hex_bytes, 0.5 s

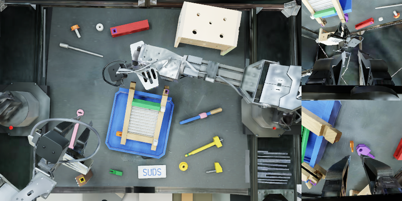R -3 759 146, -3 100 1, -32 -2 95, 22. L -161 557 -28, 40 58 71, -87 1 48, 25. Camera 859, 2 100 5, 100 -2 0

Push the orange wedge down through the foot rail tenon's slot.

8037F88D98007F681CA7B800800800800800800997
